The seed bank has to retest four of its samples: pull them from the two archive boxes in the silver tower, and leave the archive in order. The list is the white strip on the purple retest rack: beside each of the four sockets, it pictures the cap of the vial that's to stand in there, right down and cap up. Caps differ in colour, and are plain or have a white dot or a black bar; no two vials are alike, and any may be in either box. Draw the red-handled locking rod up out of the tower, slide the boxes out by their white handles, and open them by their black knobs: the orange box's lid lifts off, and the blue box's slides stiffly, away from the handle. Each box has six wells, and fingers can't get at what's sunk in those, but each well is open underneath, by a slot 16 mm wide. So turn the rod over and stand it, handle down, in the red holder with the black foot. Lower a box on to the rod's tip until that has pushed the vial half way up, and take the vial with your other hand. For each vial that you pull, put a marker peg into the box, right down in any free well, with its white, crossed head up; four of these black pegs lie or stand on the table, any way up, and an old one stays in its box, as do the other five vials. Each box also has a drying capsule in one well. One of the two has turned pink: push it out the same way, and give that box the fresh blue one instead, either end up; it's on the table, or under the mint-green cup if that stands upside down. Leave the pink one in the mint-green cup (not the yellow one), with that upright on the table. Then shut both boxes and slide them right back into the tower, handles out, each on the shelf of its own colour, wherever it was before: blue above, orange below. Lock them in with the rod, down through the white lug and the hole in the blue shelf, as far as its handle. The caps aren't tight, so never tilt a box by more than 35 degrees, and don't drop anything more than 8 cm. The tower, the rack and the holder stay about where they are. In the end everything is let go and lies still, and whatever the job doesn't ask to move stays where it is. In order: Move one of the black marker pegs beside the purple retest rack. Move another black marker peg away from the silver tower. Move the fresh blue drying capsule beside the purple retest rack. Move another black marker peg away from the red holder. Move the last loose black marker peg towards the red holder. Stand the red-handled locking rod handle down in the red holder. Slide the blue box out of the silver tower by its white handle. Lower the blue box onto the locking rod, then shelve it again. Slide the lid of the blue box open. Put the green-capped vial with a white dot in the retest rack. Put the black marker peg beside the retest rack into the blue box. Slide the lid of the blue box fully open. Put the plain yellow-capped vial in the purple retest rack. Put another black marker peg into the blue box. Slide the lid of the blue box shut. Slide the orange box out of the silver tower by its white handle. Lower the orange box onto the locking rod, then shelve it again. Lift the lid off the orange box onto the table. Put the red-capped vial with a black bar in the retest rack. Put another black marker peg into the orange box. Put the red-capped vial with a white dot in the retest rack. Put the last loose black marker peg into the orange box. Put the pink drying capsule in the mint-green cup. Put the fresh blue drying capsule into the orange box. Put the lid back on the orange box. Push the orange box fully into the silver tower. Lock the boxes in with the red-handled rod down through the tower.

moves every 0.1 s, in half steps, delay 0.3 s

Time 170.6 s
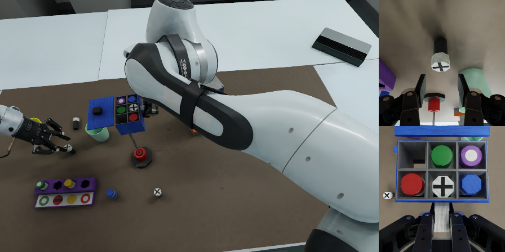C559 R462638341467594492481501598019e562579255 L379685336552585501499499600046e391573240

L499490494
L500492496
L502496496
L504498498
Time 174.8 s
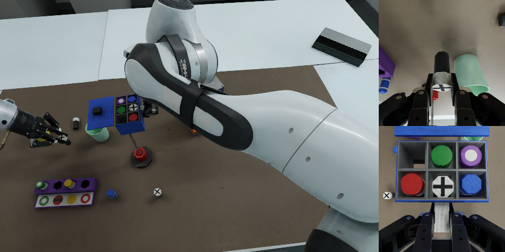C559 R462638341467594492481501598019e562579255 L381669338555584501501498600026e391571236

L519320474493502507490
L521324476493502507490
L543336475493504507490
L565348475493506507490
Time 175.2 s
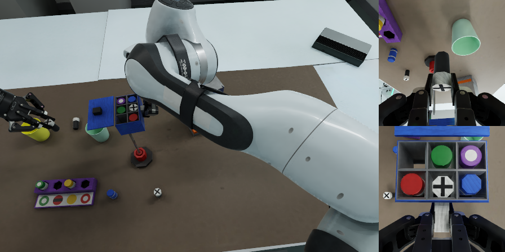C559 R462638341467594492481501598019e562579255 L385641337556583501503496600026e392567227

L600378471493510509490
L626402470493512509490
L645434466493514509490
L653454463493514509490
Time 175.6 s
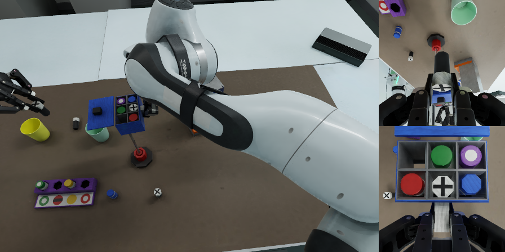C559 R462638341467594492481501598019e562579255 L395617336556583499507496600026e393566224

L653474461493514509490
L651488461495514509490
L649488465497514508490
L649484467499514508490
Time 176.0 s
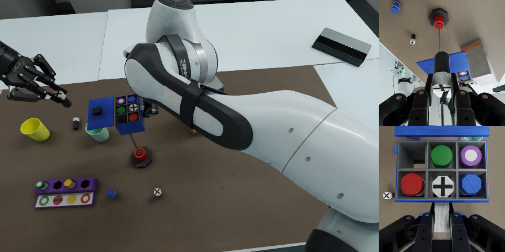C559 R462638341467594492481501598019e562579255 L421609334555583492517498599026e397565222

L618496471499510508490
L587508476499506508490
L540528484499502508490
L507546491499498508490
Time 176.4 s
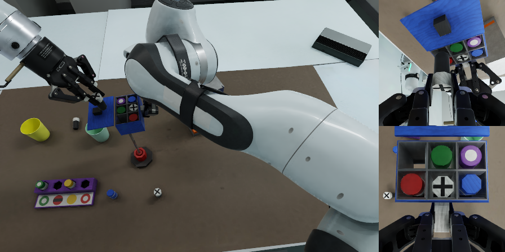C559 R462638341467594492481501598019e562579255 L446608330554583486527499596026e400565222

L489542495499496508490
L483530494499496506490
L483516492499498506490
L485506490501498506490
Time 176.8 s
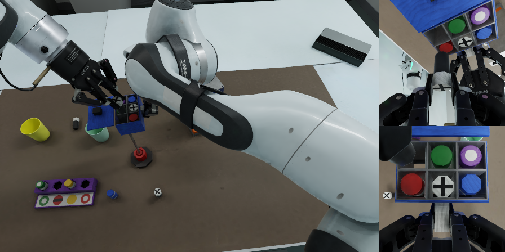C559 R462638341467594492481501598019e562579255 L453611330553583485529499596026e402565222

L485504492501498506490
L485504492501498506490
L485504490501498506490
L489502491
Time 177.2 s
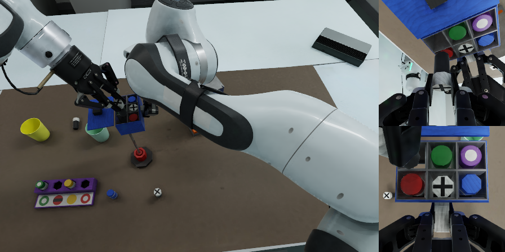C559 R462638341467594492481501598019e562579255 L453613330553583485529499596026e402565222

L493498489
L495496491
L499496494
hold
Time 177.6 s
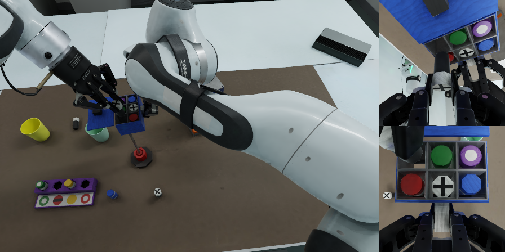C559 R462638341467594492481501598019e562579255 L451614329551585485529499596026e402565221

hold
hold
hold
hold
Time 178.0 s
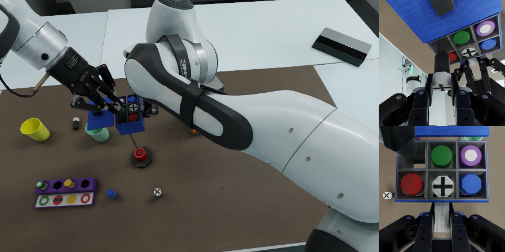C559 R462638341467594492480501598019e562579255 L451613328551585486528499596026e402564220

hold
hold
hold
L500510500
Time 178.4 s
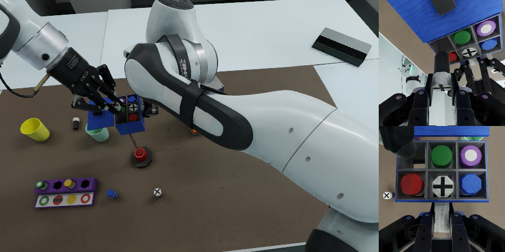C559 R462638341467594492480501598019e562579255 L451613328551585486528499596026e402564220

L500518498
L500524498
L500526498
L498524498
L498524498
L498530498
L498536498
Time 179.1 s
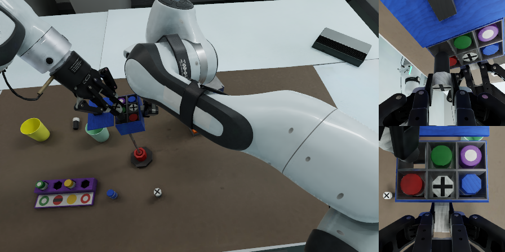C559 R462638341467594492480501598019e562579255 L451617328551585486527500596026e402564220

L496534498
L496530496
L496520496
L498512496
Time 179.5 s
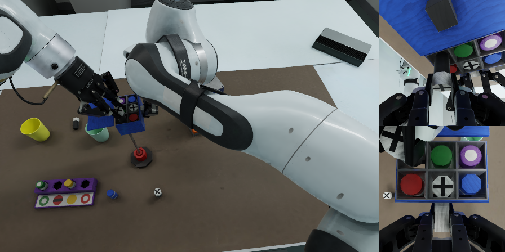C559 R462638341467594492480501598019e562579255 L451621329551585486526501597026e402564220

L498506496502504498514
L498502496502504498514
L498500496502504498514
L498498498502504498508
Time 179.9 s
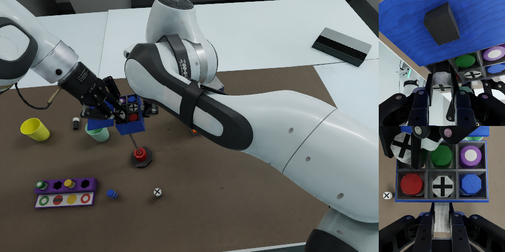C559 R462638341467594492480501598019e562579255 L451624329551585485526501597026e402564220

hold
hold
L498476498
L496454498
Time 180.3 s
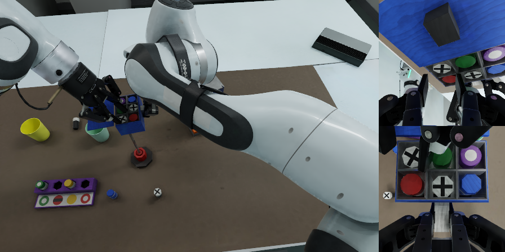C559 R462638341467594492480501598019e562579255 L451624329551585485527501596040e402564220

L467438508500476502500
L435426521500452504500
L402430529499428506500
L383438535499416506500
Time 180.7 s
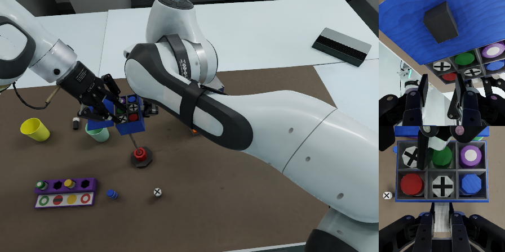C559 R462638341467594492480501598019e562579255 L450621329551585487526499597040e401564218

L413482520498436504500
L449526506498460502500
L482540498496480502500
L498534498496490502500
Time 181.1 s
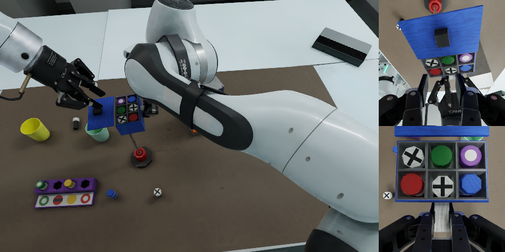C559 R462638341467594492480501598019e562579255 L435611335550587506491498600040e399563212

L504516498496492500500
L504502500498494500500
L506496501
L506496499
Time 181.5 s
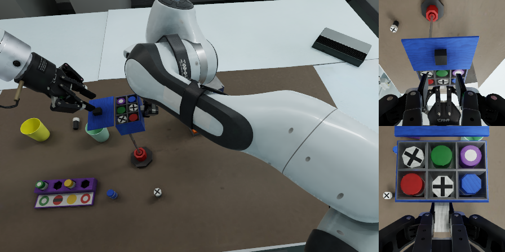C559 R462638341467594492480501598019e562579255 L432616334549587509484499599040e398562208

L506496499
hold
hold
hold
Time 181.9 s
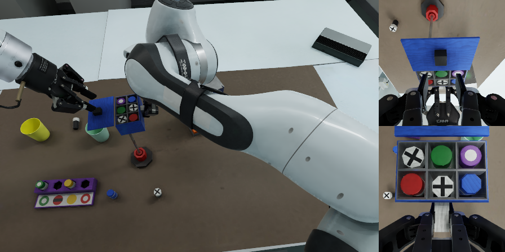C559 R462638341467594492480501598019e562579255 L433616335549587509482499598040e398562208

L496502500
L496502500
hold
hold
